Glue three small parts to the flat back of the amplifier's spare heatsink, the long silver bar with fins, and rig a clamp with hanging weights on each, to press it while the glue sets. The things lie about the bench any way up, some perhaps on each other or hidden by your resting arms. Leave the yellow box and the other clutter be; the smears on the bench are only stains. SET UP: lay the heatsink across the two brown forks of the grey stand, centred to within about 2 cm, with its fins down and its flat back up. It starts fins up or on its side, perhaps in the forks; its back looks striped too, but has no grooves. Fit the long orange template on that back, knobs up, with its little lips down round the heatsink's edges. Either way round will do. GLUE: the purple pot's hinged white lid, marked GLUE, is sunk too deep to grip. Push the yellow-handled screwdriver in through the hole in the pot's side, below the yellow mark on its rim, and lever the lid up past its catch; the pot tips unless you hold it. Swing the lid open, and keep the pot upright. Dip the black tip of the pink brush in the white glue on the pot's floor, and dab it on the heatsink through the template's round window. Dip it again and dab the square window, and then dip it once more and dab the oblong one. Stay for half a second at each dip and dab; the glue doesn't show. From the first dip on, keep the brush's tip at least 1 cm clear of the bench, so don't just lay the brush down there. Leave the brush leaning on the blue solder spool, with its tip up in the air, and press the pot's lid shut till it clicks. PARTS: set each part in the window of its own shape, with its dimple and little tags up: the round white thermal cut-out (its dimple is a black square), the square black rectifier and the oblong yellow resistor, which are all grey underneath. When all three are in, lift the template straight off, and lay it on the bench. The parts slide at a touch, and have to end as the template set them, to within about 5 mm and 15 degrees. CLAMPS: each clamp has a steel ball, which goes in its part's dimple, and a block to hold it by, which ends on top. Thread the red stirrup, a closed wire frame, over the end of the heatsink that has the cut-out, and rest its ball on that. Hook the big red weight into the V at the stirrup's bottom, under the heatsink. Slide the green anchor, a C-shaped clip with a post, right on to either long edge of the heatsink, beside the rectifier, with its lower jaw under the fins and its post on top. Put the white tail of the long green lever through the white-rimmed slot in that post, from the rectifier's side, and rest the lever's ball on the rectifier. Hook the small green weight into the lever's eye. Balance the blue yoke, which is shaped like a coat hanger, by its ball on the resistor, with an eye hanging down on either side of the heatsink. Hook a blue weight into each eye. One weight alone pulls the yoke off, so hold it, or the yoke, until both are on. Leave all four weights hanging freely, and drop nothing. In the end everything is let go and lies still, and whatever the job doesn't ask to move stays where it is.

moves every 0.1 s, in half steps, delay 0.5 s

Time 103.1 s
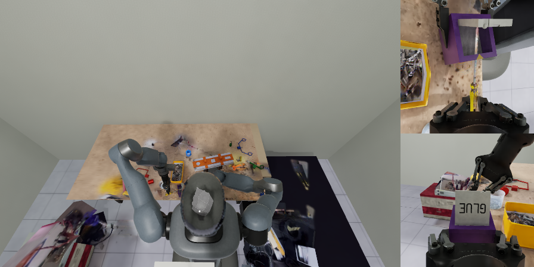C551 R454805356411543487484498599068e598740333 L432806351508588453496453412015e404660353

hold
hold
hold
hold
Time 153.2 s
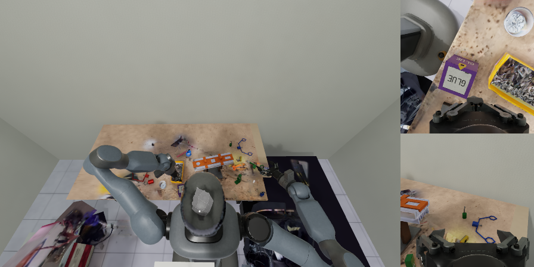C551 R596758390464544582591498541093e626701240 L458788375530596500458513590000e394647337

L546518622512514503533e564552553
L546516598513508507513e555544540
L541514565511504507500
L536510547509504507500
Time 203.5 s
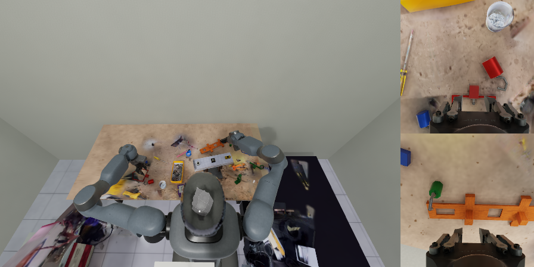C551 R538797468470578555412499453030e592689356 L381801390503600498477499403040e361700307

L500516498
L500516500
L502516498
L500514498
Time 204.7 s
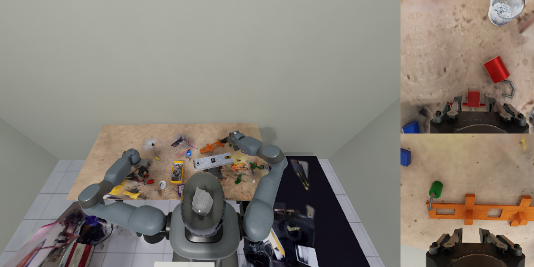C551 R538797468470578555412499453030e592689356 L382811389503600498477498403040e362703309

L500500500500500500479
L502500500500500500479
hold
hold
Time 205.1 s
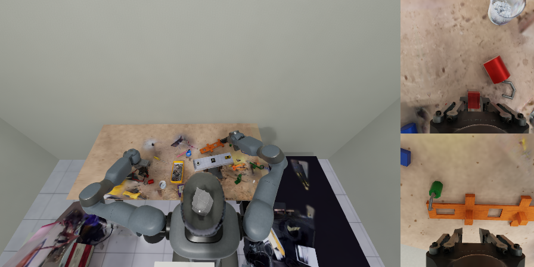C551 R538797468470578555412499453030e592689356 L382812389502600497477497403022e362702310

hold
hold
hold
L502474500
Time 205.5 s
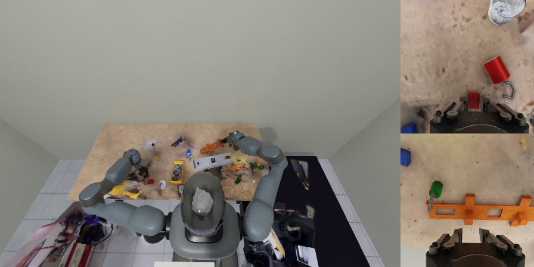C551 R538797468470578555412499452030e592689356 L382812389502600497477498403022e362702310

L506448500500500496490
L533438509499498484490
L555442510498496476490
L585438515497492464490
L605430516496490456490
L613426519496490452490
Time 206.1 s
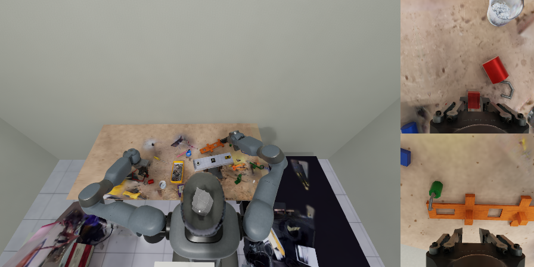C551 R538797468470578555412499452030e592689356 L382807389503600497477497403022e362701310

L617426519496490450490
L615426517494490449490
L617428515494490449490
L617428515494490449490
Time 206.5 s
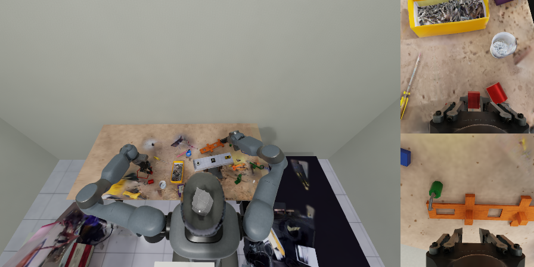C551 R538797468470578555412499452030e592689356 L399795391528596495482500402022e362700309

L617430515494490449490
L617430515494488449490
L619430514494488447490
L611438497498488448490
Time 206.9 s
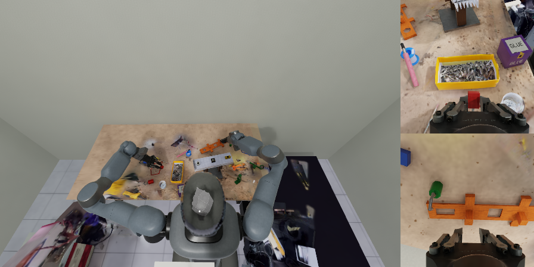C551 R538797468470578555412499452030e592689356 L425779394562578495490501401022e363702311

L600450482500484448490
L579466462502480450490
L568478447506478450490e488526443
L554490450505484462490e494526455
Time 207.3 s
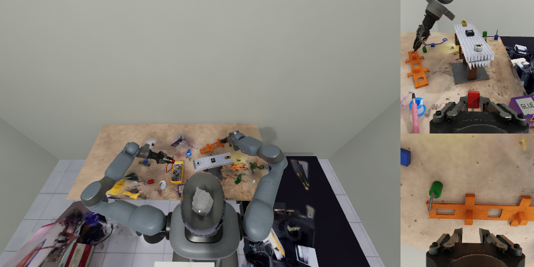C551 R538797468470578555412499452030e592689356 L452762398589545500501499400022e363706311

L547494460502488472490
L543490487501492484490
L546498496498498494490
L530496500
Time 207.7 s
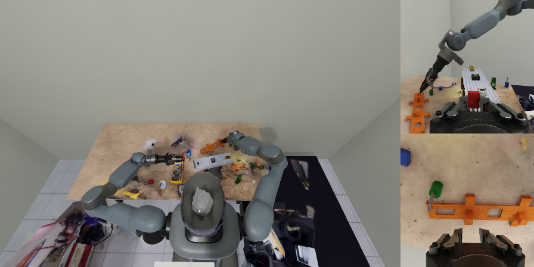C551 R538797468470578555412499452030e592689356 L466755393598514514514501401022e363709307

L510496499
hold
hold
L504500502
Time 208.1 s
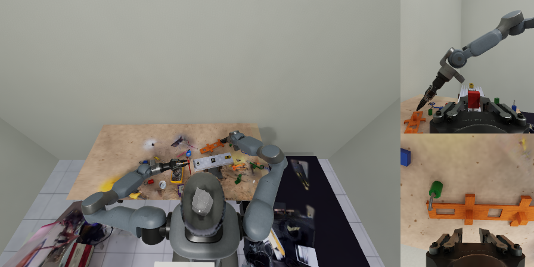C551 R538797468470578555412499452030e592689356 L475754389598502520520499402022e362713303

L508502503
L512500503500502498490
L512500501
L512500503
L512500503
L508500501
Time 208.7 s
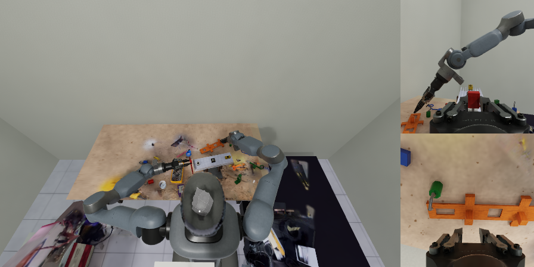C551 R538797468470578555412499452030e592689356 L477754389598502520520499402022e363714304

L508500501
L512500501
L514500501
L510500501
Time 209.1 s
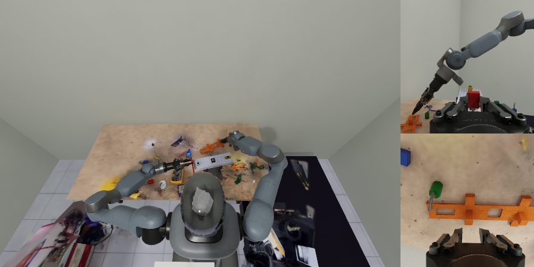C551 R538797468470578555412499452030e592689356 L479754390598501519519499402022e364715305

L510500501
L510500501
L512498501
L510498501
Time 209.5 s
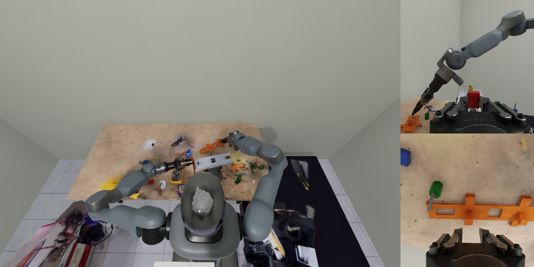C551 R538797468470578555412499452030e592689356 L481754390598501519519499402022e364716306

L510498501
L512500501
L514500501
L510500501
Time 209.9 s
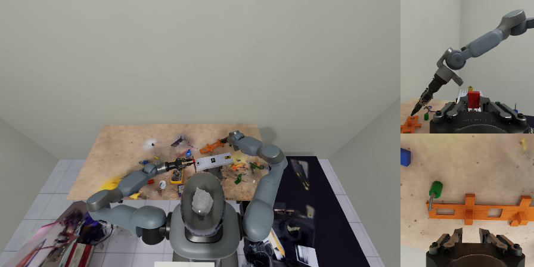C551 R538797468470578555412499452030e592689356 L482754391598501519519498402022e364717307

L508500501
L510500501
L514500501
L510500499
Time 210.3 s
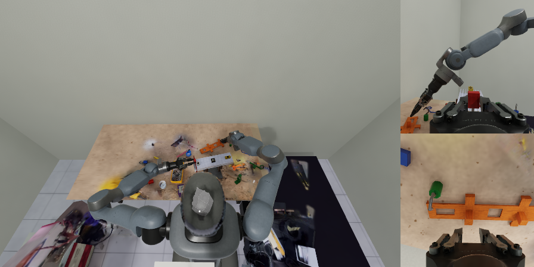C551 R538797468470578555412499452030e592689356 L484754391598501519519499402022e365717308

L510500499
L510500501
L514500499
L510504499
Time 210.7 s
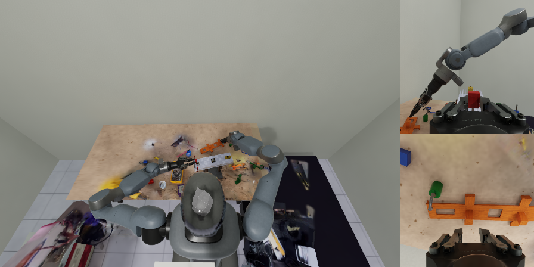C551 R538797468470578555412499452030e592689356 L486754391598501519519499402022e365718309

L506510498
L504510500e504514496
L502506500e502512496
hold
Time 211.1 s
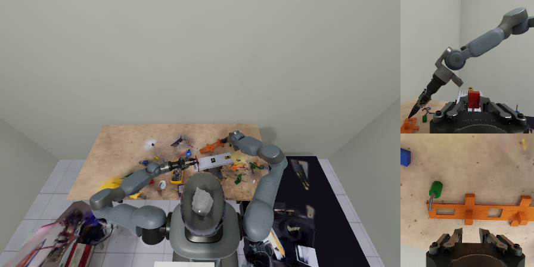C551 R538797468470578555412499452030e592689356 L488754392598501519519499402022e366719309

L500500500500500500515
L500500500500500500515
L500500500500500500513
L500500500500500500505
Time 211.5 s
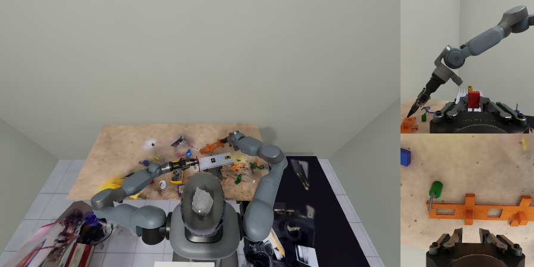C551 R538797468470578555412499452030e592689356 L489756391598501519519498402022e366720310

hold
hold
hold
hold
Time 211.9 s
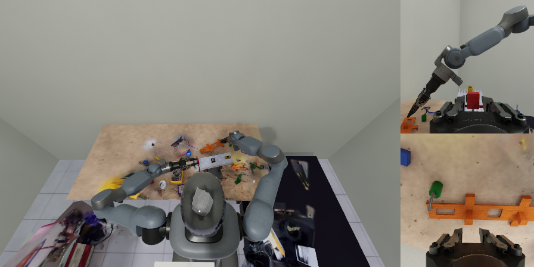C551 R538797468470578555412499452030e592689356 L489756392598501519519499402035e366721309

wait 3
L478500494
L455500490
L437504491
L434508493
L417522489500498504500
L401534488500498506500
L385544487497498508500
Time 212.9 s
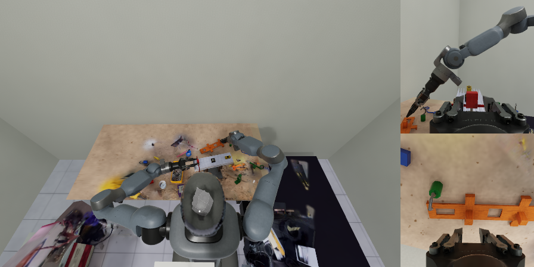C551 R538797468470578555412499452030e592689356 L485756390598501519519498402036e365719307

L379550486497498508500e491492465
L373554486497496508500e493496465
L371554488497494508500
L373556488497494512514
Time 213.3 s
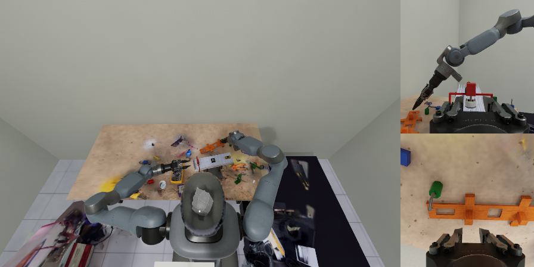C551 R538797468470578555412499452030e592689356 L469759387598503518519499402036e362715302

L373558488497494516514
L375560486496494520510
L375564484494494522500
L377566482494494524500e499506486
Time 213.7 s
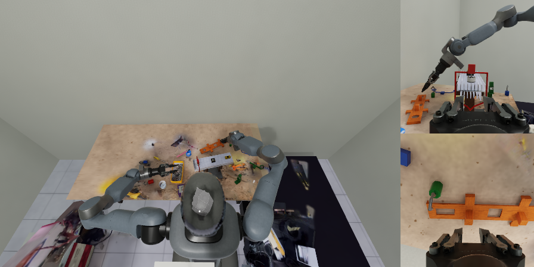C551 R538797468470578555412499452030e592689356 L445768383598508519519498402036e361712296

L377570482494492526500e501510486
L379568484494490528500
L379572482491492531500
L395558486494492528500
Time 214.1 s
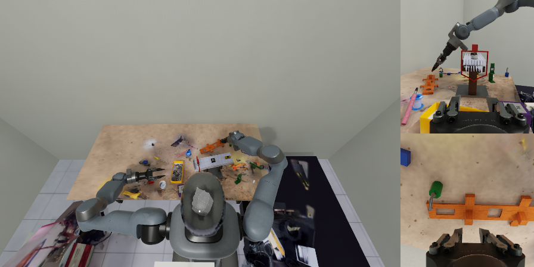C551 R538797468470578555412499452030e592689356 L421780380596520521522498402049e360711294

L413546489496492522500
L439536491497496516500
L452528494497496512500
L476514500500498506500
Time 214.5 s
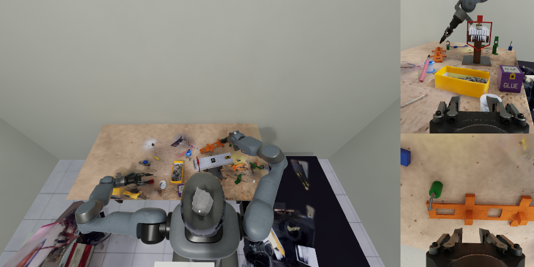C551 R538797468470578555412499452030e592689356 L397794375589539523526498404049e360712292

L490504499
hold
hold
hold
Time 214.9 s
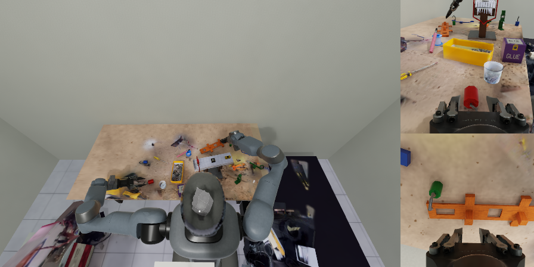C551 R538797468470578555412499452030e592689356 L384802373583550525530498405049e360712293

hold
L517512507
L533522513
L533518509
L528514506
L524514506498502500500
L528514506
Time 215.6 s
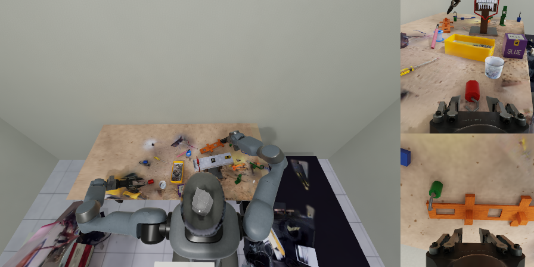C551 R538797468470578555412499452030e592689356 L383803374581552526531499405049e360712293

L519508508
L514506505
L512508503
L514508503
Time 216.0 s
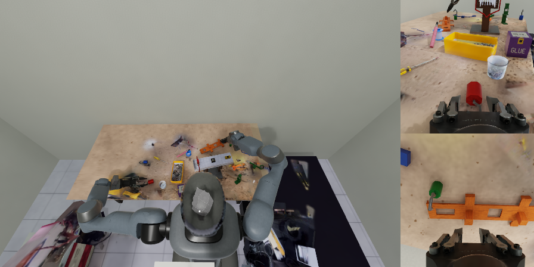C551 R538797468470578555412499452030e592689356 L389807375582552525530499405049e360713294

L514506503
L512506503
L510506501
L508504501
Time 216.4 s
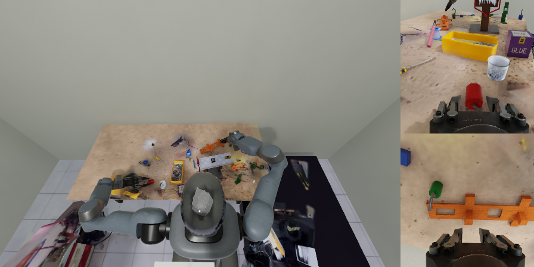C551 R538797468470578555412499452030e592689356 L392808376582552524529499404049e361715294

L508504501
L506504500500500500460
L504504500500500500460e502510494
L502502498500500500461e502510494
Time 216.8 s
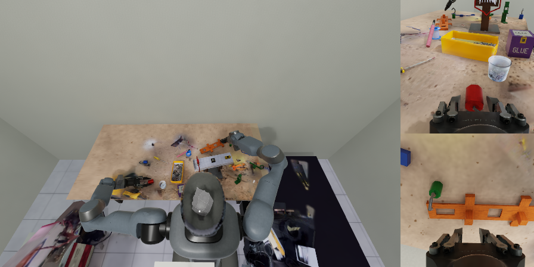C551 R538797468470578555412499452030e592689356 L394809377582552524529499404049e361715294

L502502500500500500469
L502502498500500500469
L502502498498500500469
hold
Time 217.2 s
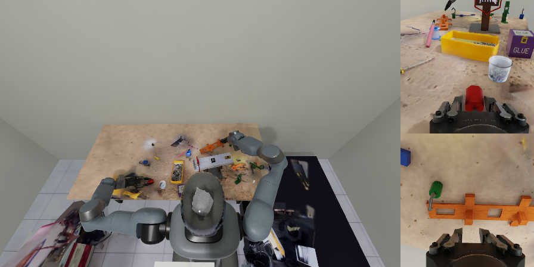C551 R538797468470578555412499452030e592689356 L395809377582552525529499404032e361715294

hold
hold
hold
L500476502500502500490
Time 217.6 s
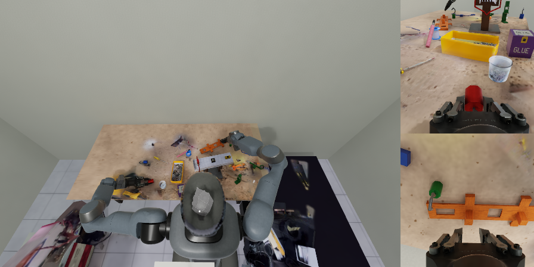C551 R538797468470578555412499452030e592689356 L395809377582552525530499404032e361716294

L502452504502504502490
L506446529507512509490
L512454549509520513490
L523462566515528519490
L522468572520534530490
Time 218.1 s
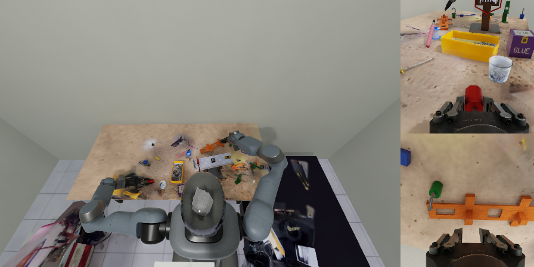C551 R538797468470578555412499452030e592689356 L395809376582552523529497404032e361716294

L525474562523534534490
L530478547525534534490
L530488528525532538490
L530488524527532538490
